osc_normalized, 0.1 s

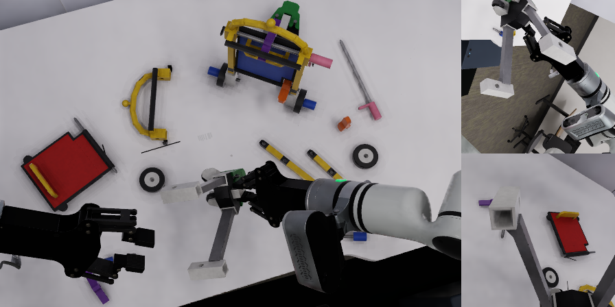R 311 -13 179, 41 58 -71, 85 4 53, 14. L 246 132 369, -37 -86 -34, 44 -49 76, 37. Camera 163 50 978, 25 -7 -97, -27 -96 0

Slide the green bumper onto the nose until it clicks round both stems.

[0.021, 0.001, -0.045, -0.173, -0.097, 0.112, 1.00, 0.000, 0.000, 0.000, 0.000, 0.000, 0.000, -0.16]
